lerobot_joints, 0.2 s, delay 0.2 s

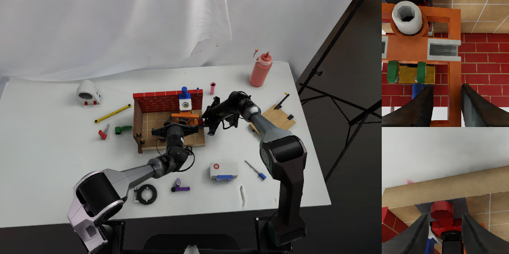R joints 19 124 -89 35 49 97, 426 -72 72, 12 49 -86, -98 21 -2, 33. L joints -52 110 -62 87 45 57, 396 44 147, 87 3 -50, -4 100 -1, 27. Camera -7 -10 940, 42 0 -91, -3 -100 -1
{"right_j1.pos": 18.8, "right_j2.pos": 124.3, "right_j3.pos": -89.0, "right_j4.pos": 35.2, "right_j5.pos": 49.2, "right_j6.pos": 97.2, "right_grip.pos": 33, "left_j1.pos": -51.7, "left_j2.pos": 110.4, "left_j3.pos": -62.3, "left_j4.pos": 87.2, "left_j5.pos": 44.5, "left_j6.pos": 57.4, "left_grip.pos": 27}

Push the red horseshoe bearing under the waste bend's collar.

{"right_j1.pos": 17.2, "right_j2.pos": 123.7, "right_j3.pos": -88.6, "right_j4.pos": 34.5, "right_j5.pos": 50.0, "right_j6.pos": 96.5, "right_grip.pos": 33, "left_j1.pos": -51.7, "left_j2.pos": 110.4, "left_j3.pos": -62.3, "left_j4.pos": 87.2, "left_j5.pos": 44.5, "left_j6.pos": 57.4, "left_grip.pos": 27}
